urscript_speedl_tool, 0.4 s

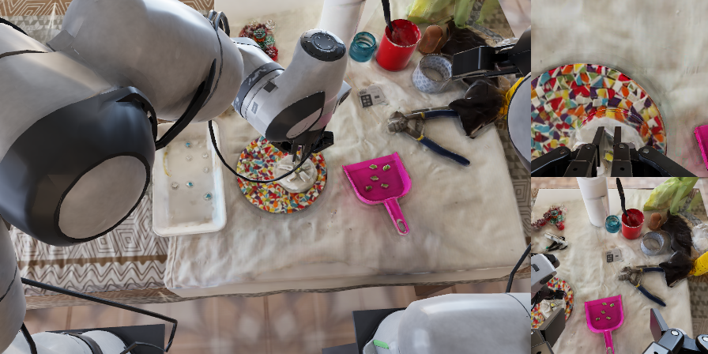R 320 463 373, -5 87 48, 100 1 7, 88. L 91 817 420, -1 100 0, 100 1 0, 14. Camera 863, 2 91 41, 100 -2 0

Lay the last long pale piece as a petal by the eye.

speedl(in_tool([0.000, 0.000, 0.000, 0.00, 0.00, 0.00]), a=5) # right
rq_move(0) # right
speedl(in_tool([-0.001, 0.000, 0.010, 0.00, 0.00, 0.00]), a=5) # left
rq_move(254) # left
